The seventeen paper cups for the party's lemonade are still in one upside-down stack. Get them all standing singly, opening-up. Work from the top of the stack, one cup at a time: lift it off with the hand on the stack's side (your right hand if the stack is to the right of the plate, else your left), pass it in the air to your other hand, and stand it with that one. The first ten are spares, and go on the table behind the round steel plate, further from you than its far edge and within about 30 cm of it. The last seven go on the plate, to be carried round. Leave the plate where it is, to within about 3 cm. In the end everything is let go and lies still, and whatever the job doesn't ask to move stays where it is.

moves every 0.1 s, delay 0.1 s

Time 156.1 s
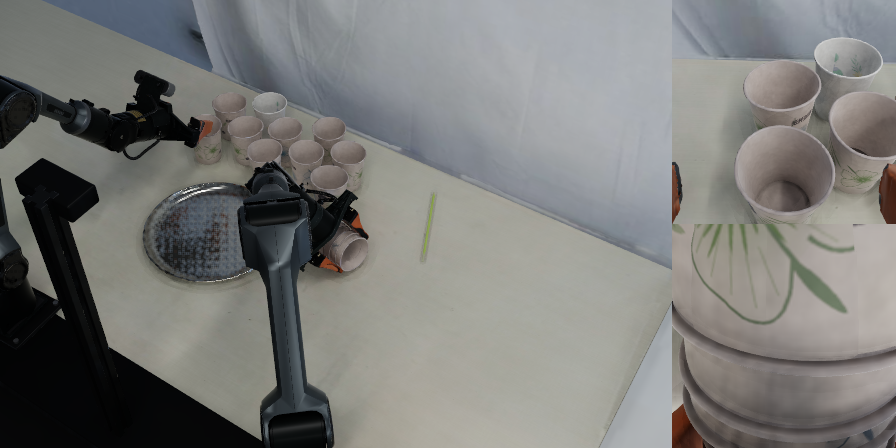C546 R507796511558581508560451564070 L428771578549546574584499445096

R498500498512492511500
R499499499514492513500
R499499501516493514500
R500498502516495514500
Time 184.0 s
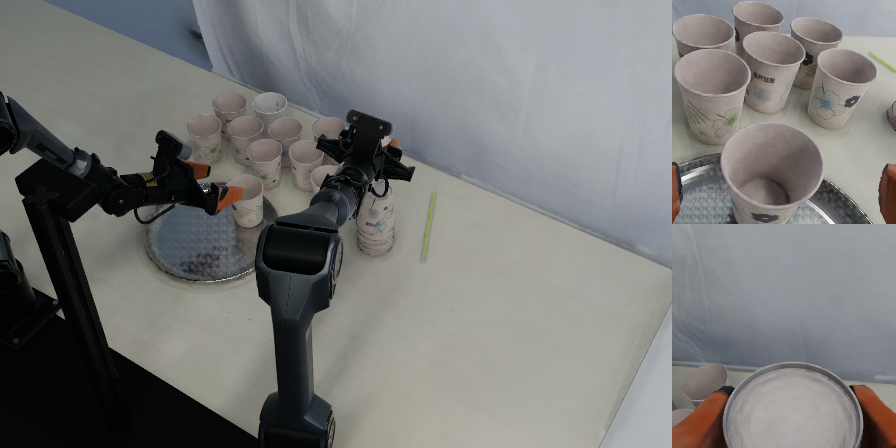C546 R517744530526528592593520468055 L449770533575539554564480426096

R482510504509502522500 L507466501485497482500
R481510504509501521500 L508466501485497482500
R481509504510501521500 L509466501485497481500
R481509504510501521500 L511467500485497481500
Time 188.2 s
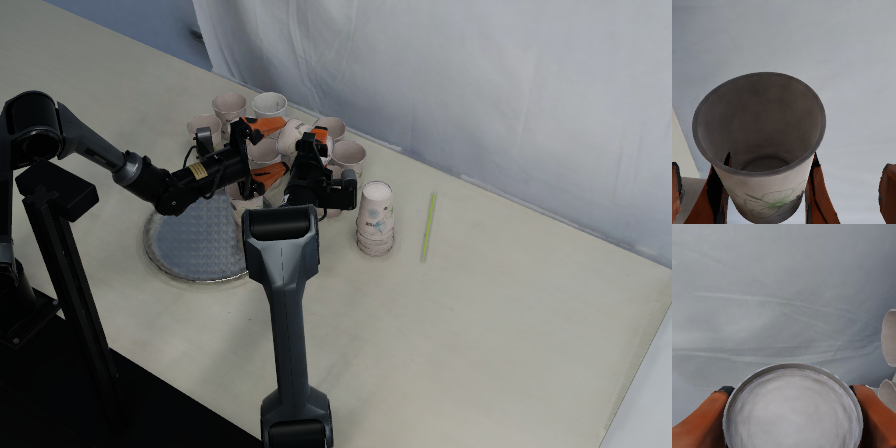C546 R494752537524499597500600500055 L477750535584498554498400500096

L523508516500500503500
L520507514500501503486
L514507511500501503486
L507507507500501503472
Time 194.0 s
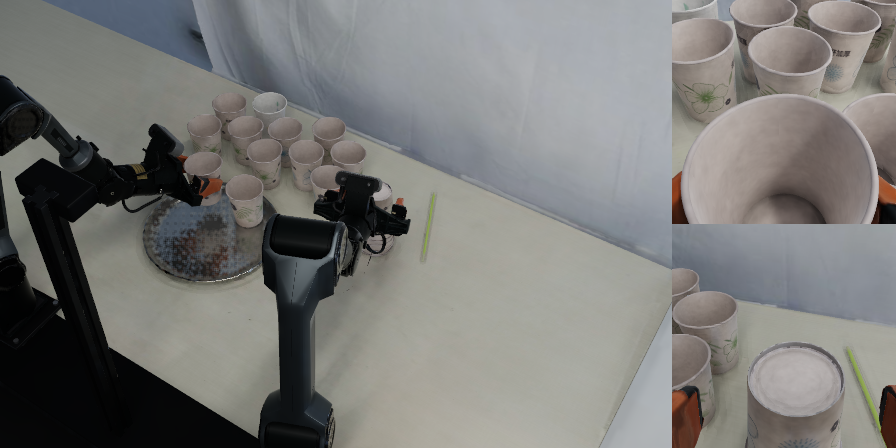C546 R517770520528534590595500470091 L439782548570543557563499422066

R509509521499501499491 L501522504503500497500
R508507515499501499491 L500515503503500498500
R506504507499501500484 L500506502
R504502503499500500488 L500501502
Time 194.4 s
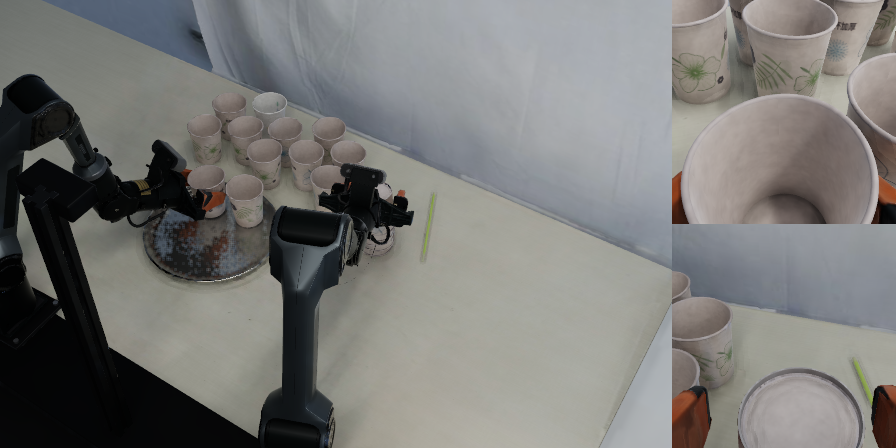C546 R519772527528535590595500470080 L440789548572540557563499422066

R503501500499500500472 L499501501501500500514
R503501499500500500476 L499501501500500500511
R503501499500500499489 L499501501500500500506
R502501499500500499495
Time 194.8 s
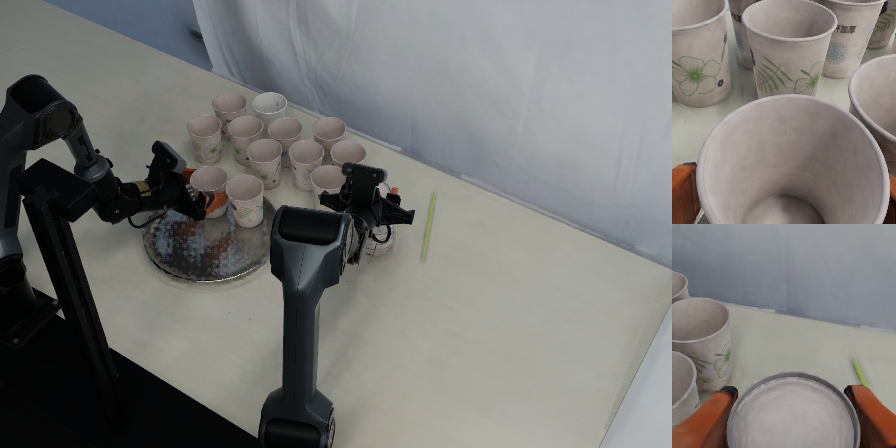C546 R519773528528535589595500470054 L440789548572539557563499422077

R501501499500500499495
R501500499500500500495
R501492499500500500505 L494497497
R500484499 L489494492
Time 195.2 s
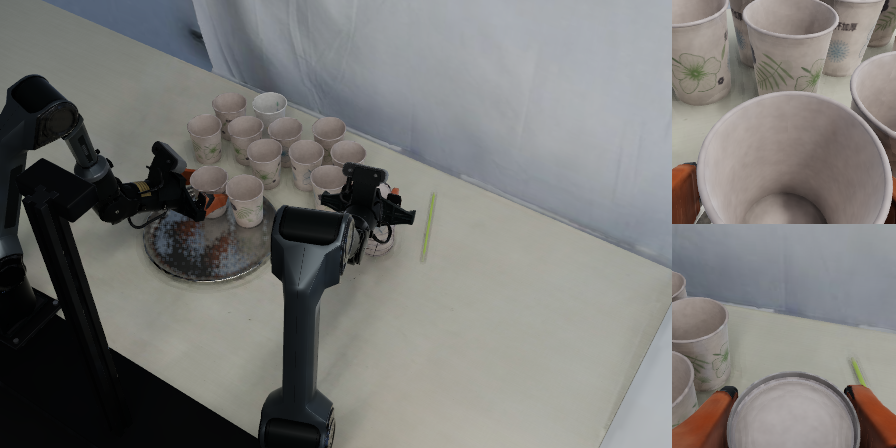C546 R519773528528535589595500470054 L440790548572540557563499422077

R500470499 L484489487501500500507
R500457500 L483483485501500499507
R500451500 L483482485
R501448500 L487477489502501499513
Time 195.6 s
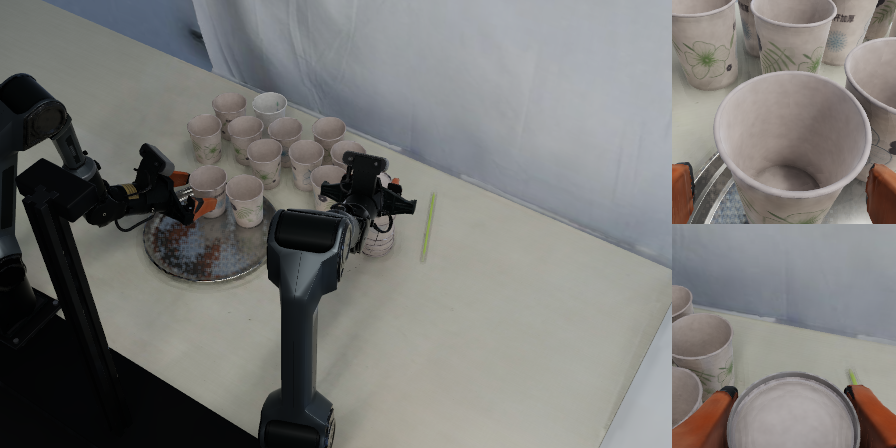C546 R519764528528535589596500470054 L434788544571541558563499423083

R501447499 L492473492501501499513
R499457499501501502500 L498465495499501498506
R496468499502501504500 L502461496496500497500
R496482499501501504500 L503472497496500497500
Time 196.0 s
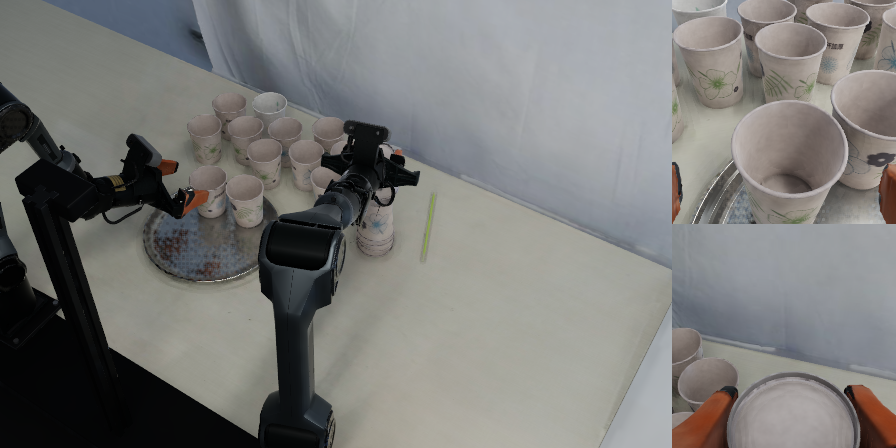C546 R520750528528534590595501470054 L432778541572539558563499422096

R492492500504501509500 L507469499493499493500
R488495502507501514500 L510463498490499489500
R488496502507501513500 L510467499491499489500
R487498502508501514500 L512465498490498488500
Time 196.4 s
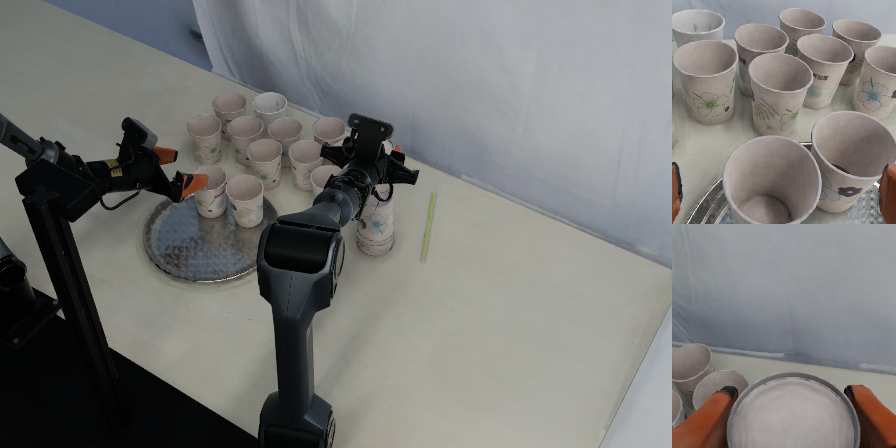C546 R519747529527534590594512467054 L433768540574538555563487424096

R486500503508501515500 L515462497488498487500
R488500502507501513500 L513467498490498489500
R487501503507501514500 L521469494490499488500
R486503503508501516500 L528470491489499487500
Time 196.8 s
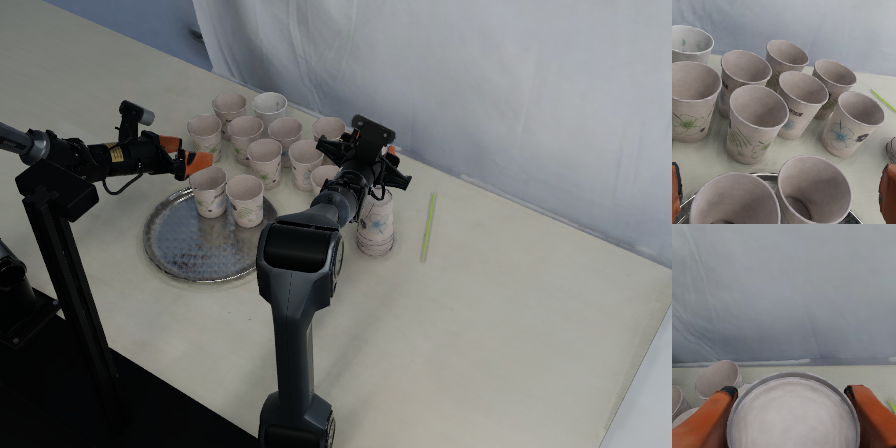C546 R516747530525530592590529466054 L436759540577535554563470429096

R488503502507501513500 L524475493491499489500
R487503502507501514500 L528481492489498487500
R486503503508501516500 L535487490488498485500
R488503502507501513500 L530491492490498488500
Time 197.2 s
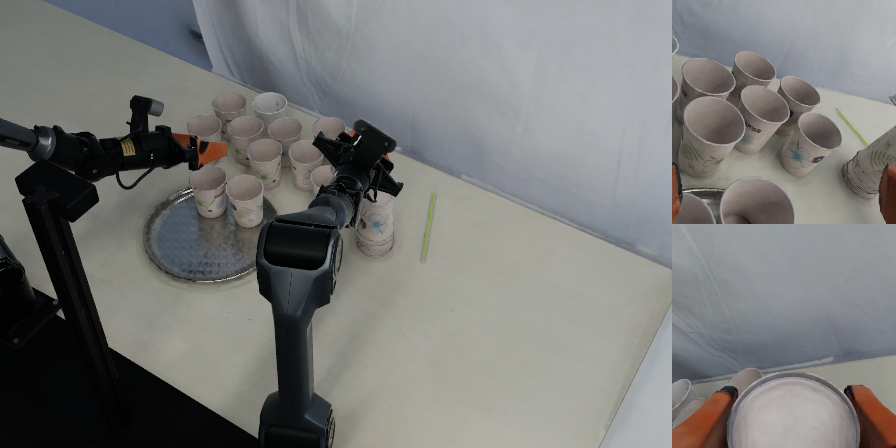C546 R513748530523527594583545467054 L445754537580532551560456433096

R487503502507501514500 L530491493489498486500
R486503503508501516500 L533491492487497484500
R485503503510502520500 L535491491485497481500
R484504503511502522500 L534490492484497480500
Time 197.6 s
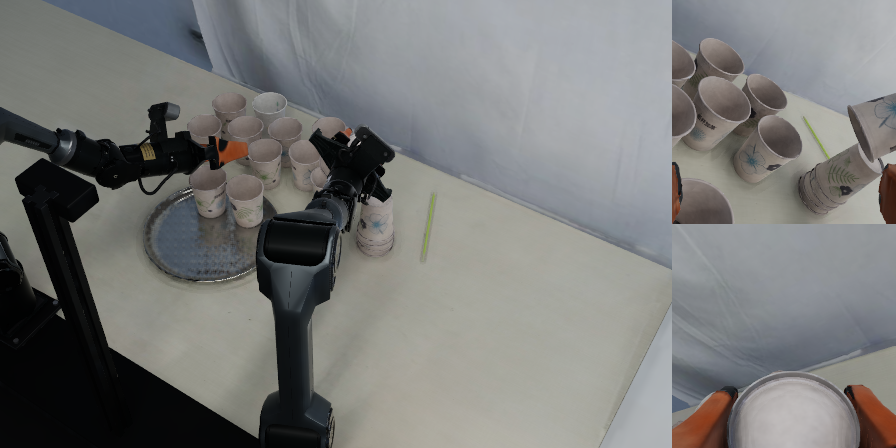C546 R510748532521522595574560470054 L455754534583528549554439442096

R484504503511502522500 L529490493484497480500
R485503503511503522500 L527490494484497480500
R486503503511503522500 L523490494484497480500
R486503502511503522500 L521490495484498480500
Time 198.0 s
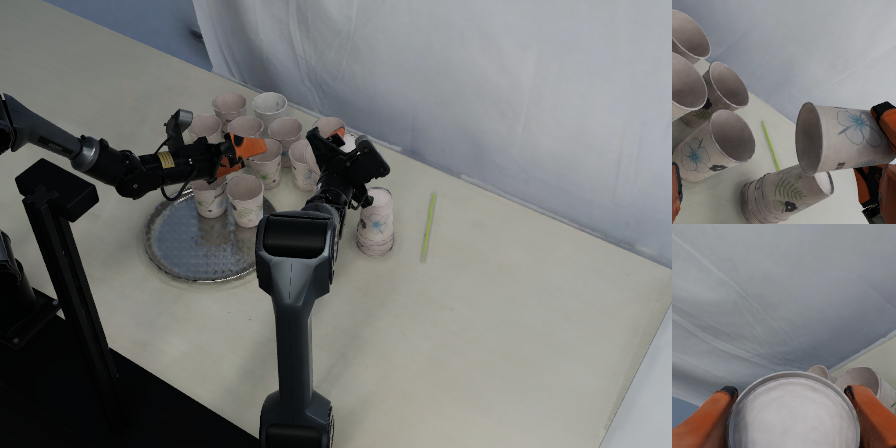C546 R505750533519515597556579476054 L463754532586520548543420457096

R486503502510503522500 L518490495484498480500
R487503502510503521500 L516490496485498481500
R491502500507502515500 L512490497490498486500
R492502500507502515500 L511490497490498485500
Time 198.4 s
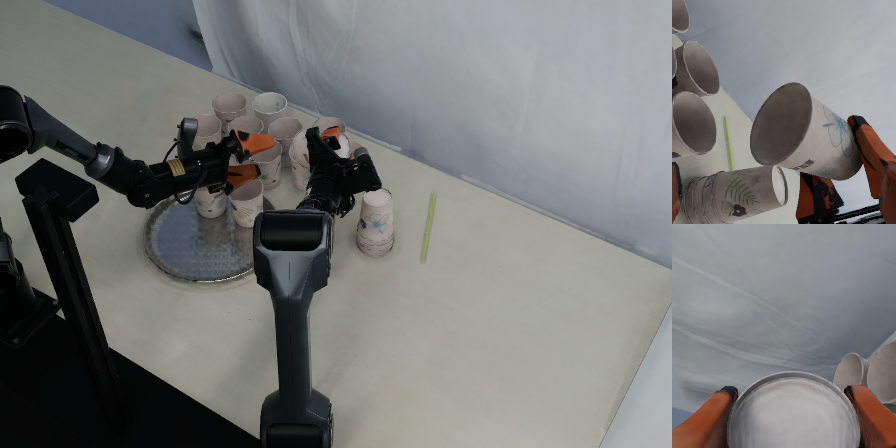C546 R501751535520509598535592484054 L468754531587512548528408473096

R491502500508502517500 L511491497488498484500
R494502500506502513500 L509491498491499487500
R494502499507502515500 L508491498489499486500
R493501499508502517500 L509491497488498484500
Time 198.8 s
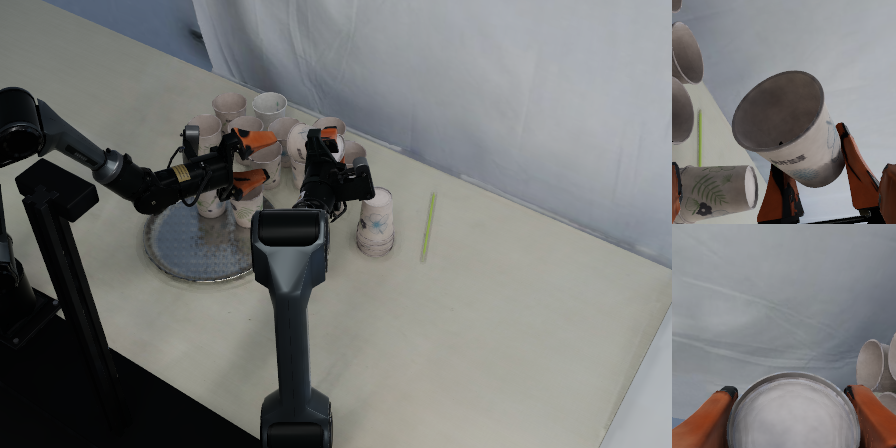C546 R499751535521505598520598491054 L470753531587507549516402485096

R493501499508502517500 L509491497488498484500
R494502499507502514500 L509492497490499486500
R495502499504502508500 L507492498494499491500
R497501499502501504500 L505492498497500494500
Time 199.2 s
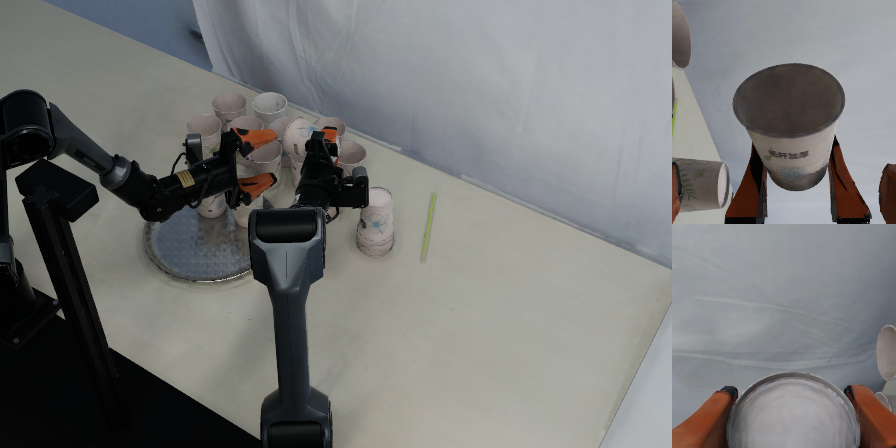C546 R498751536523501597504600498054 L472753530586502551504400497096

R498500498 L504492499499500496500
R498499498 L504492499
R498499499 L504493499
R498499499 L504493499
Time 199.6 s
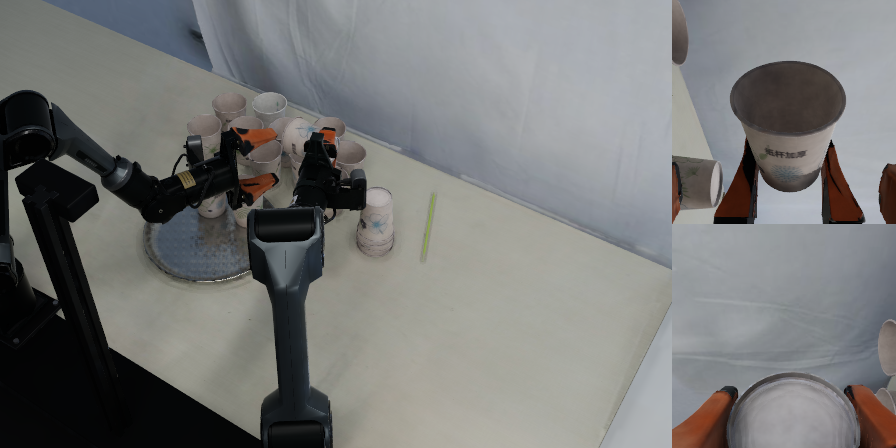C546 R497752536523500597501600499054 L472753530586500551501400500096

R499500498 L503494499
R499500499 L502496499
L501498499
hold
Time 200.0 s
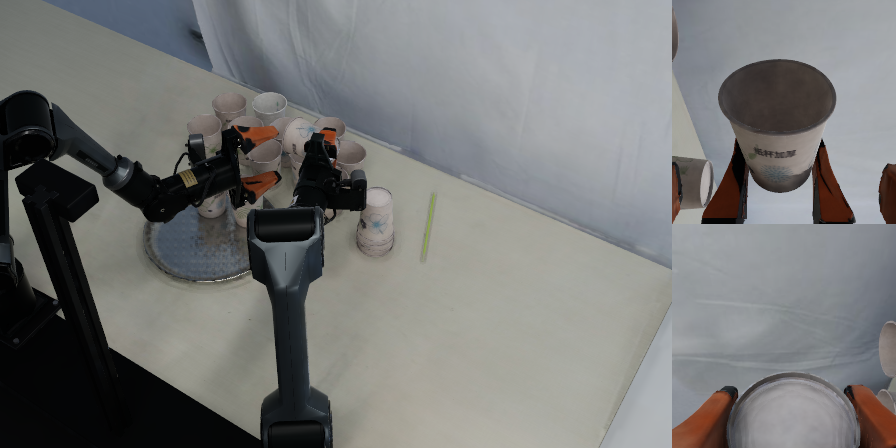C546 R497752535524500597501600500054 L473752530586499551499400500096

hold
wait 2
L505500505
L510501509
L520502517
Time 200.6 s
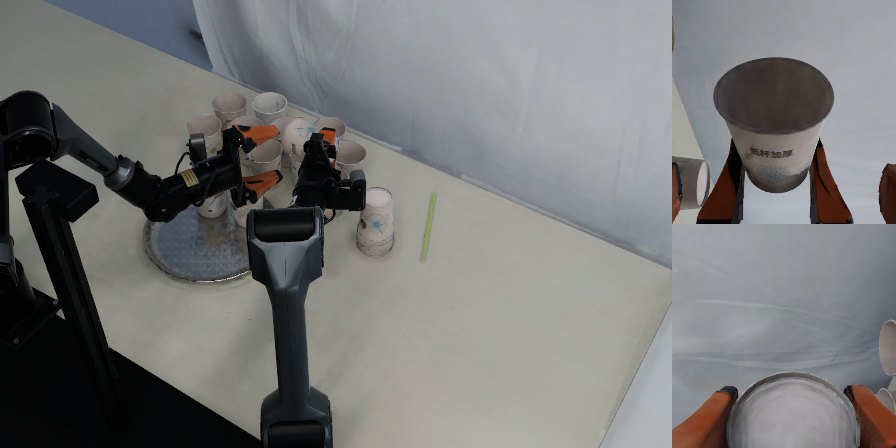C546 R497752535524500597501600500054 L474751530586498551498400500096

L528504524
L523506520
L521506517
L522505515
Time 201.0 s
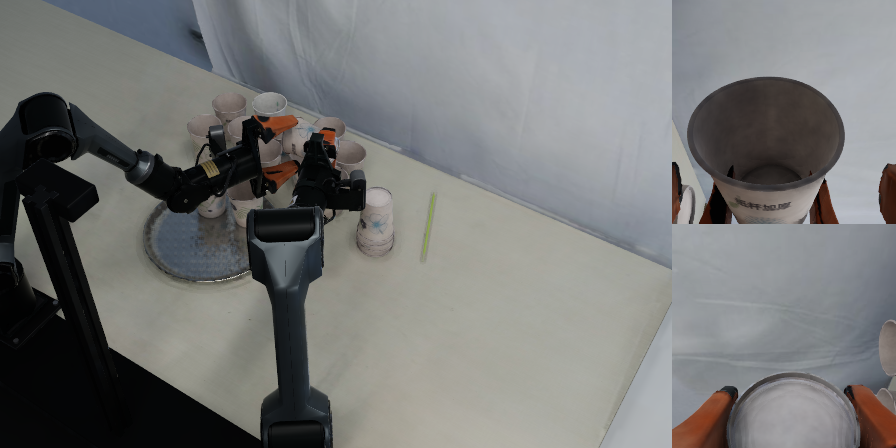C546 R497752535524500597501600500054 L482751536586496551496400500096

L519504513500501503486
L513504510501500503486
L506505506501500503472
L502505504501500503478
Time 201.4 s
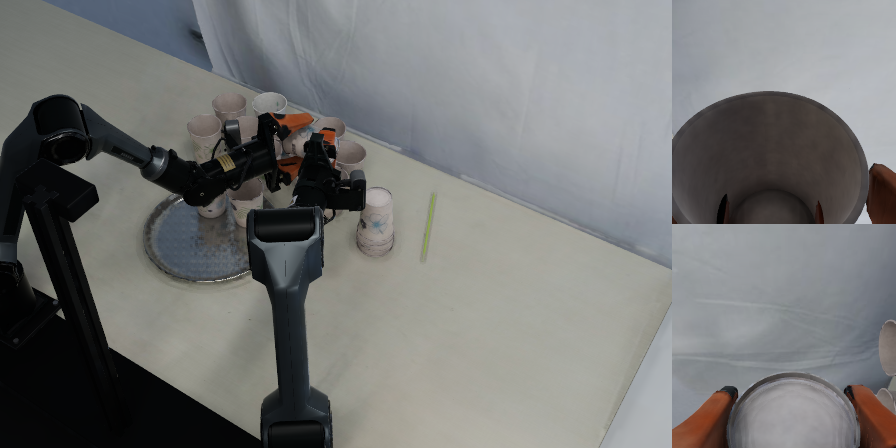C546 R497752535524500597501600500054 L488751540586497551497400500077

L500504503501500502489
L500501503501500502495
L500501503501500502495
L500501503
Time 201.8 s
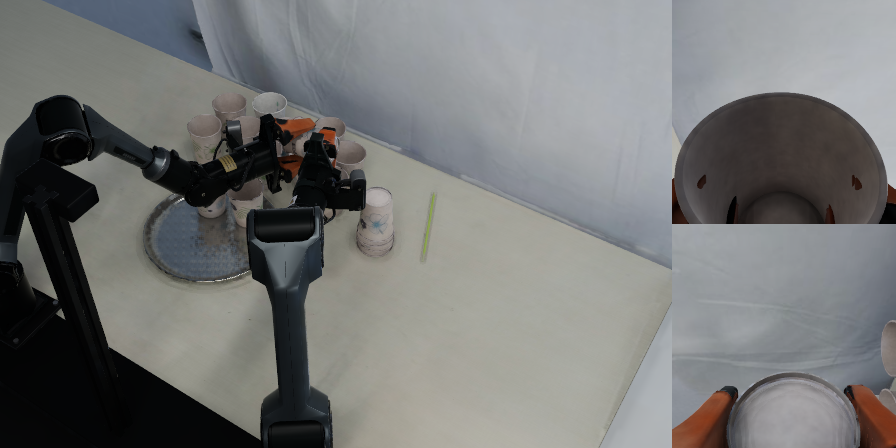C546 R497751535524500597501600500054 L488752540586498551497400500065

R500501499500500500539 L499501503501500501506
R499501499500500500539 L499501503
R499501492498499498525 L494502504502501503500
R500500485498499495506 L489502504504501504500
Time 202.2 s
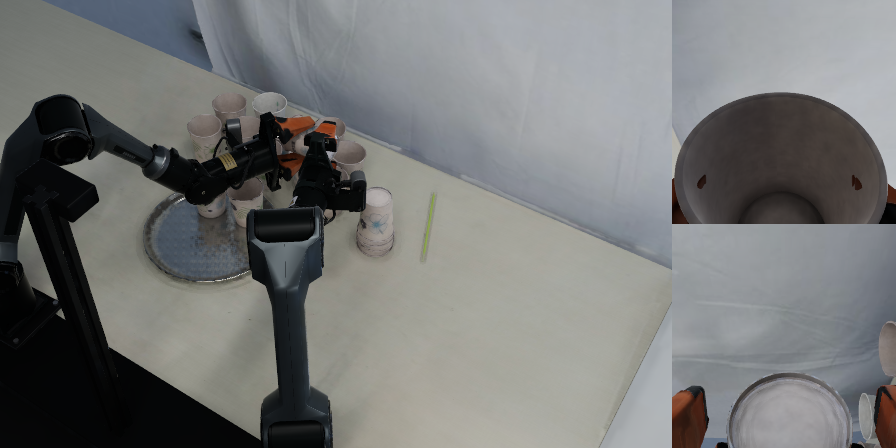C546 R498752535524500597500600500086 L488752541586498551498400500065

R501500477495498489500 L480502502508502509500
R502498473493497484500 L473502500511502514500
R506497472492497480500 L472501491514503517500
R510498472491498479500 L474502483515504518500
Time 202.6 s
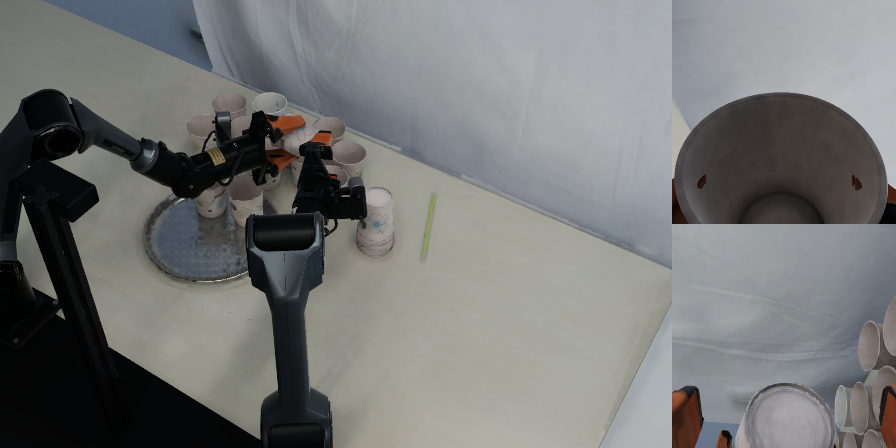C546 R497752527521504598513599493091 L482752543587503550509401490065

R516501475490498479500 L476503477515504518500
R521501478489497479500 L477503475515504518500
R524501481489497479500 L477504474515503518500
R525502482489497478500 L478505473515503517500
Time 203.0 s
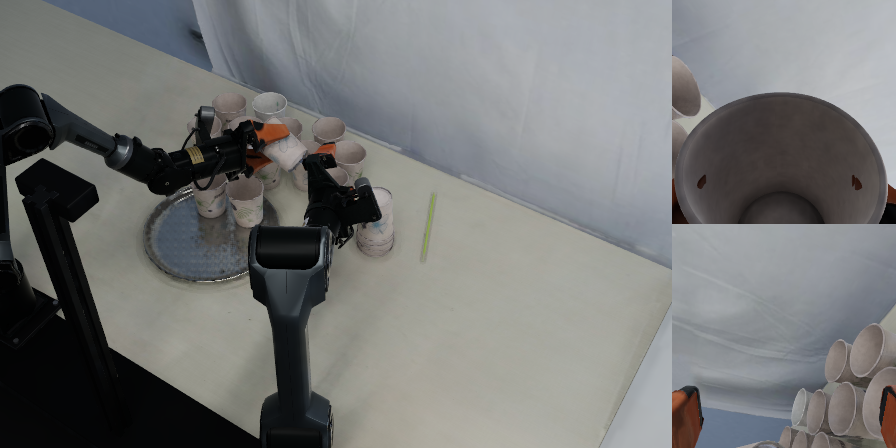C546 R502752519520509598535592484091 L474752537587511548527408472065

R524507484489497478500 L478510474514503517500
R523511484488497478500 L479514475514503517500
R518518487488497479500 L480518477514503518500
R514523490488497479500 L482520479514503518500
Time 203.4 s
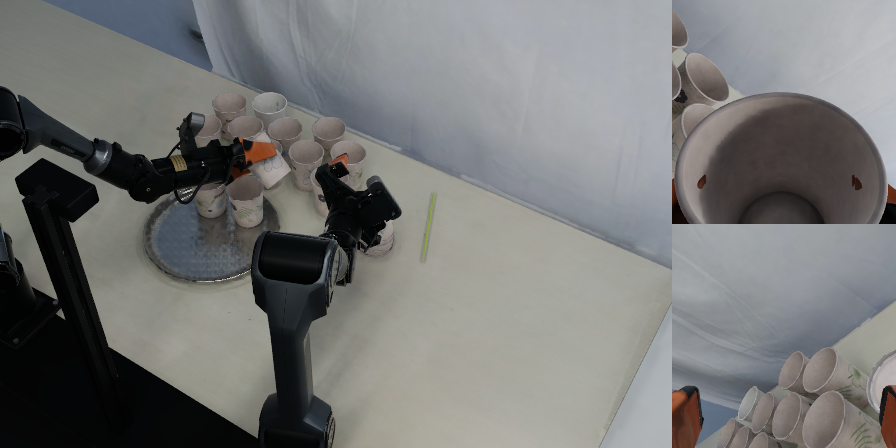C546 R510754514519516597557578476091 L468754529586520547543422454065

R510524493489497479500 L484521483514503518500
R508525495489497479500 L486521485514502517500
R506524497489497479500 L488519488514502517500
R506522498489498479500 L489518490514502517500
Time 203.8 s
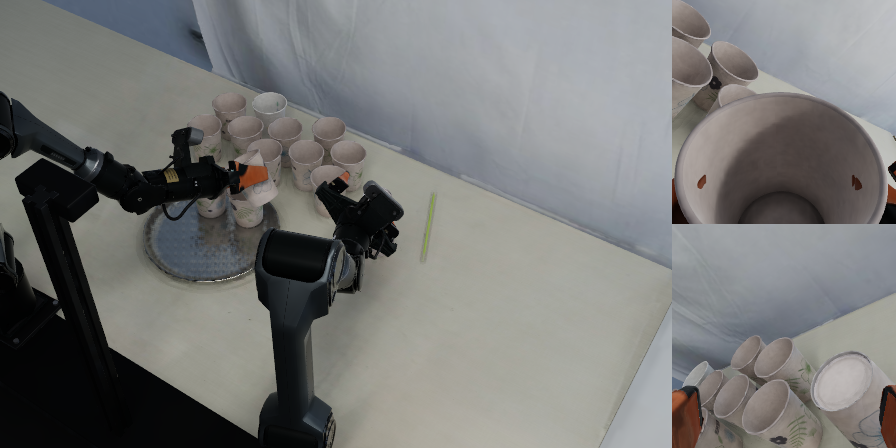C546 R513760511519523595575559471091 L464760525583528548554441440065

R505519498489498479500 L491516492514503518500
R504518498488498480500 L492514492514503517500
R503514498491499487500 L493511493509502512500
R502512499491499487500 L494509494509501512500
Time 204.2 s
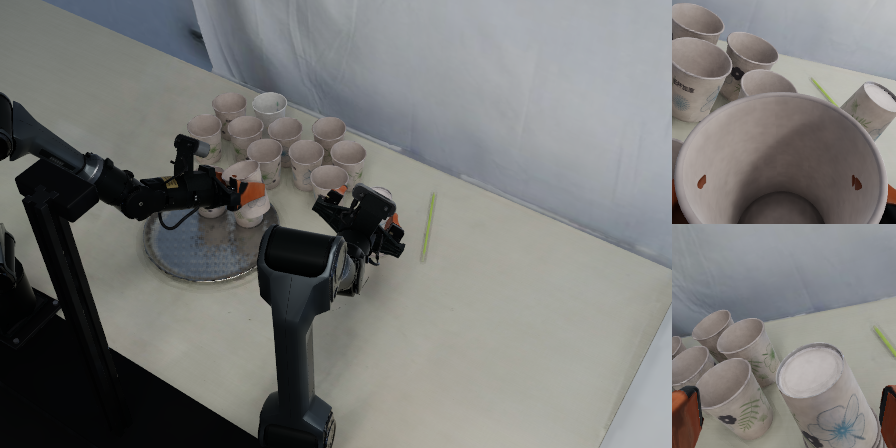C546 R514765511522528593588536468091 L462764523579535550561464430065

R502511500491499485500 L494509495510501513500
R502509501493499488500 L495507496508501511500
R503508501493499487500 L497506496509502511500
R503507502492499485500 L499506496510502512500
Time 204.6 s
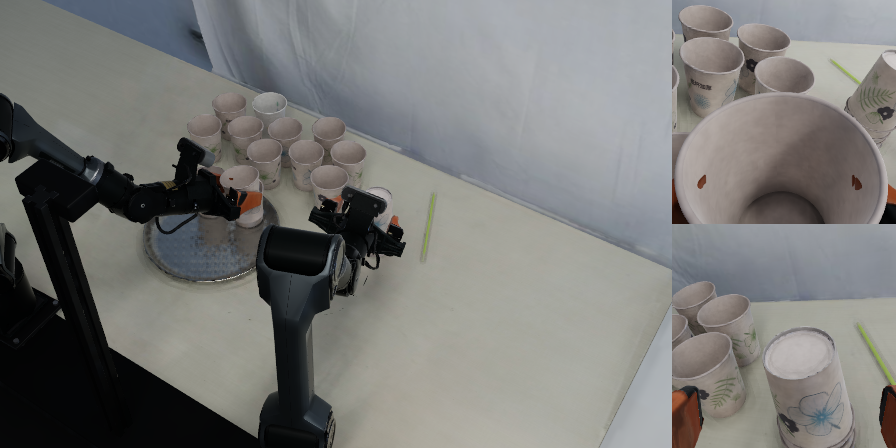C546 R513768510524533591593519469091 L460766522575540553563481425065

R503507502492499485500 L499506496511502512500
R502506503493499487500 L499507497509502511500
R502504503496500493500 L499506498505501507500
R502502503498500497500 L500503498501500503500
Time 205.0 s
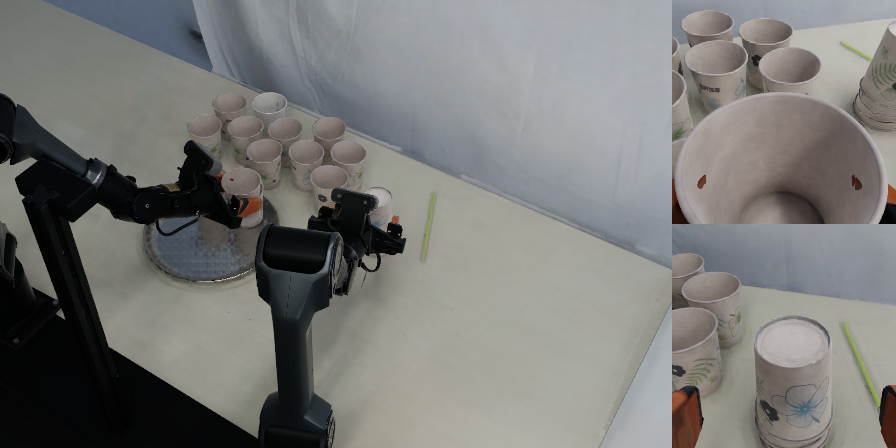C546 R514770510528536589595502470091 L460768522571543556562499422065

R502500503 L500502498
R502500503 L500502497
R501499503 L500502497
R501499503 L500502497
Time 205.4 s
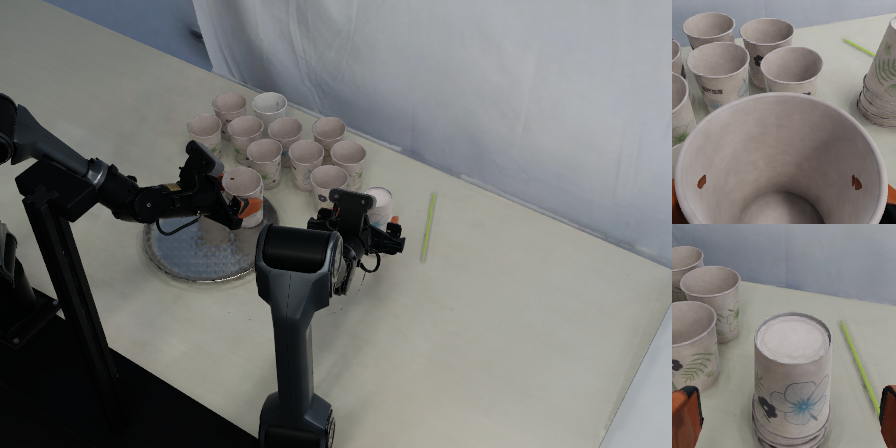C546 R514771510528537589595500470091 L460768522570543556562501422065

R501500503 L500502497
L500502498
hold
hold
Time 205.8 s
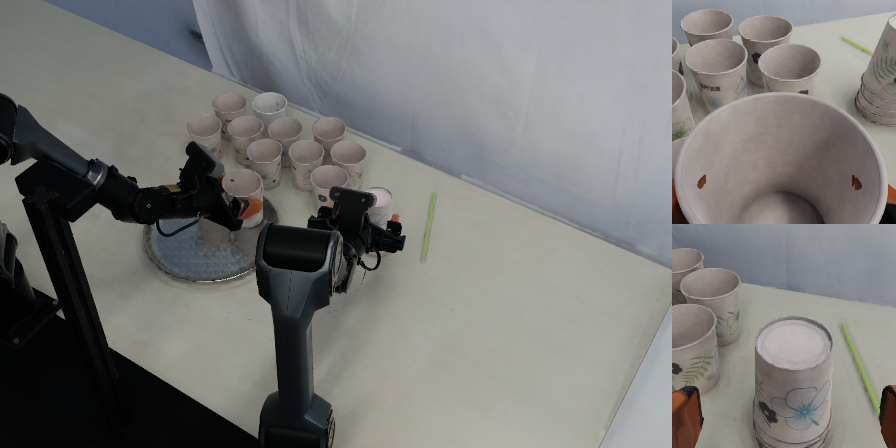C546 R514770510528537589595500470091 L460768521570544556562500422065

hold
hold
R502501505 L500508501
R504503511 L501515501501500499500
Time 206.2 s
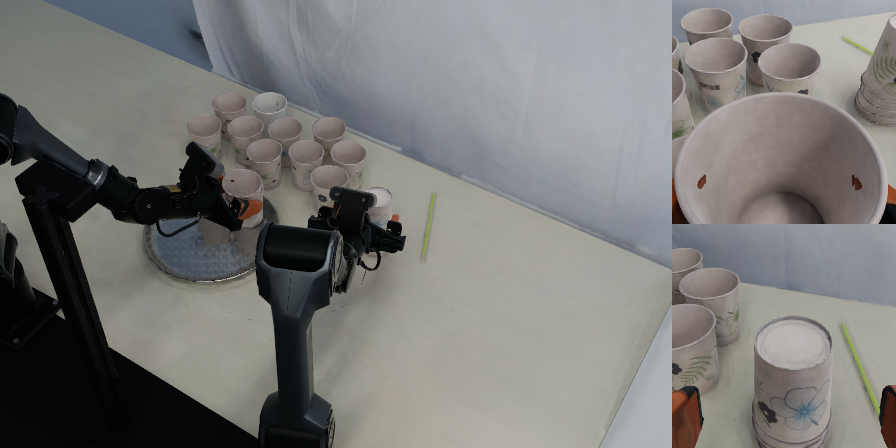C546 R514771510528537589595500470091 L460768521570544556562500422065

R507506520 L502527503
R511508526 L502536505
R511507524 L502534504502500499500
R511508524 L501533504
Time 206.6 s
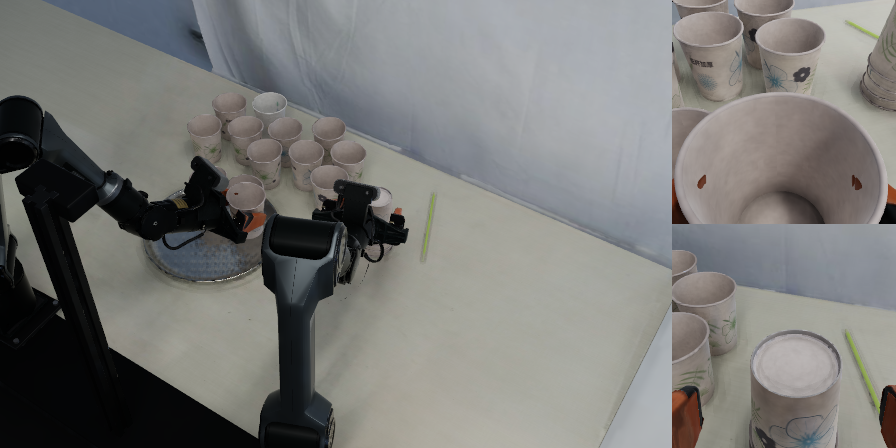C546 R516773517528537589595500470091 L462778521570544556563499422065

R510509525 L501532504503500498500
R509508521500500500490 L500527503503500498500
R507505515500500500490 L499519502
R505502508501500500485 L498509501
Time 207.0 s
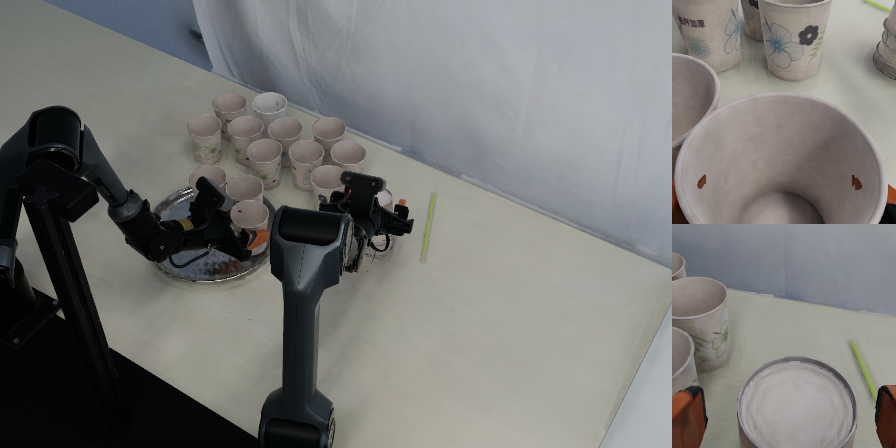C546 R518776525528537589595500470087 L462789522570543557563499423065

R504501504501500500489 L497505500
R503500501501500500472 L497505499500501502514
R503498500501500500476 L496505499500501502508
R503496500501500499489 L497505499
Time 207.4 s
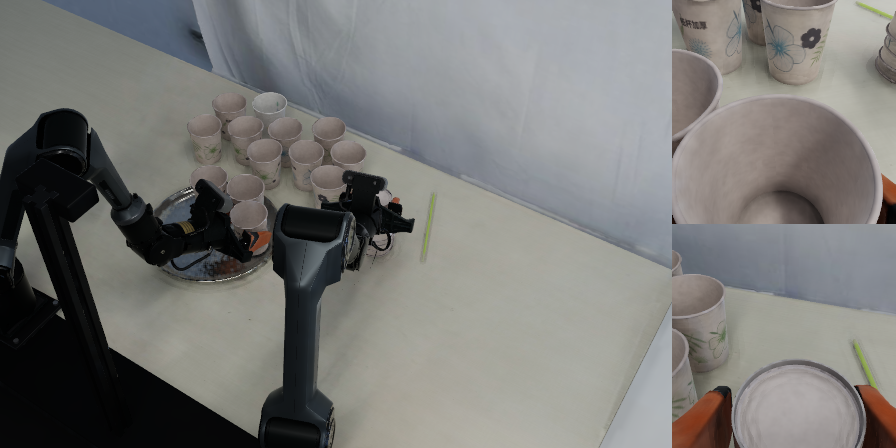C546 R519777527528538588595500470058 L463790523571541558564498423073

R502496500501500499493 L497504500
R502497500501500500493 L497502500
R501497501501500500493
R501497501
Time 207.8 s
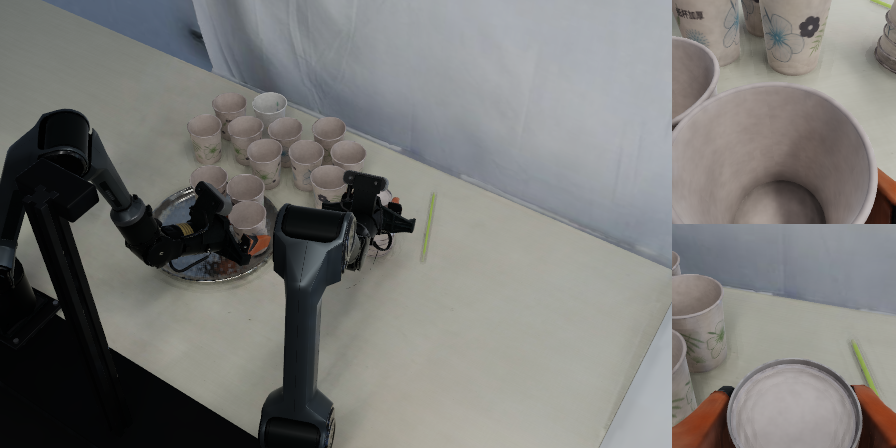C546 R520777527528538588595500470056 L462791522570542557563500422074

R500489501 L495495496
R500481500 L491492492
R500469500 L485487489501500499508
R500461499 L482483486501500499508
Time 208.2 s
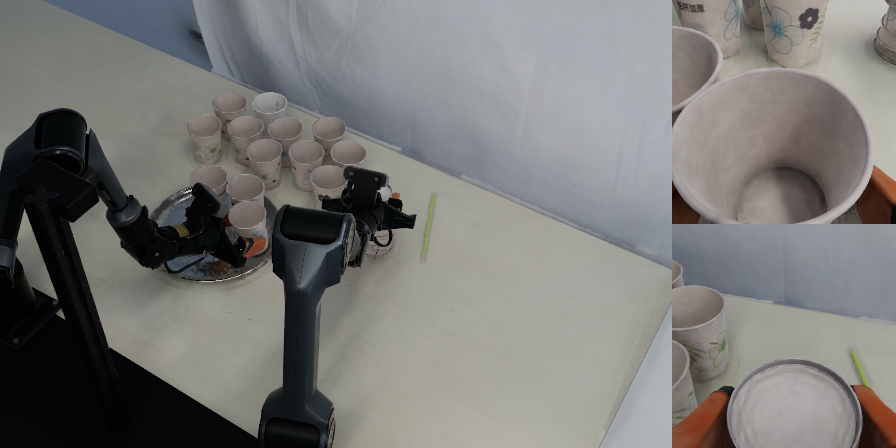C546 R520773527528536589595500470056 L460791521571543556562500422075

R500459498 L481482486501499499505
R500456497 L486477490501499499516
R500454497 L490473494501499499515
R499464498499501502490 L495468498499499498507
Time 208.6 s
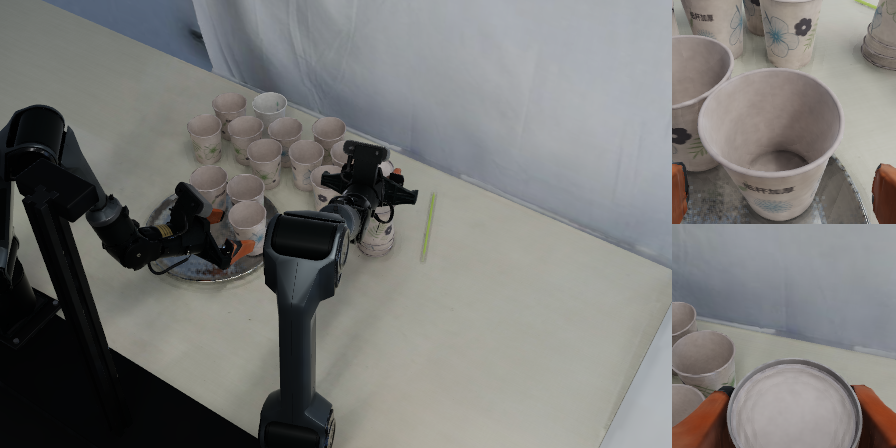C546 R520761528528535589596500470056 L455786516571542556562500422089

R497474498500501505490 L498467499497499497500
R492490499503501511504 L500469500492498492500
R488499500505501517500 L502470501488497488500
R485502501507502521490 L504470502485495484500
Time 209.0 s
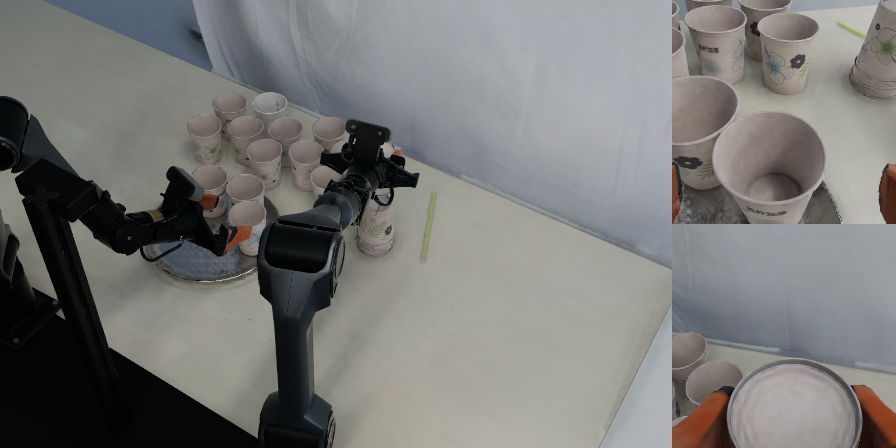C546 R519750528527535590595508469055 L453775515573540555563493422096

R484503501508502522490 L505469502484496482500
R483504501509501522504 L507467502484496481500
R482504501509501522500 L508466502484496481500
R481505501509501522500 L509466502484496481500
